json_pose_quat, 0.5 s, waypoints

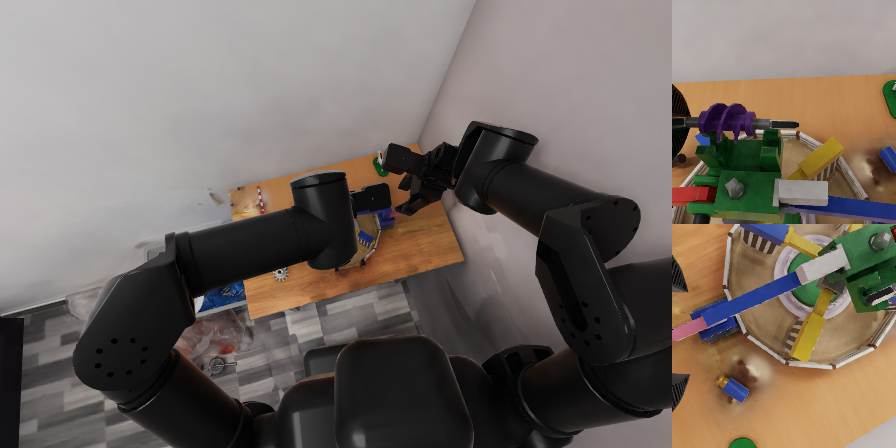R 445 -151 173, 11 26 -96, 94 -35 2, 52. L 461 53 212, 49 4 -87, -87 -5 -50, 5. Camera 163 52 908, 31 -4 -95, -15 -99 -1
{"right": {"position": [0.445, -0.151, 0.173], "rotation": [0.076, -0.812, -0.565, -0.123], "gripper": 0.052}, "left": {"position": [0.461, 0.053, 0.212], "rotation": [0.189, -0.704, 0.662, -0.173], "gripper": 0.005}}

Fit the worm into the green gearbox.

{"right": {"rotation": [0.077, -0.812, -0.565, -0.123]}, "left": {"position": [0.460, 0.052, 0.205], "gripper": 0.000}}
